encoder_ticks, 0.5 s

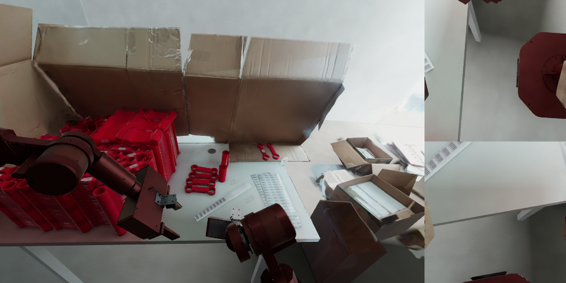R joints 141 -115 -116 -88 -25 106 31, 485 -73 171, 57 -9 -82, -16 -99 0, 74. L joints -43 69 29 -111 -122 35 14, 439 93 281, 3 -51 -86, -100 -7 1, 74. Base. Head 0 36. Camera 172 -1 723, 81 -1 -59, 0 -100 1
3657,738,729,1046,1759,3253,2405,74,1560,2833,2382,782,663,2448,2209,74,0,0,2048,2048,2458

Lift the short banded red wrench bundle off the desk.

3657,738,729,1046,1759,3253,2405,74,1559,2833,2382,782,663,2448,2209,74,25,4,2046,2048,2457
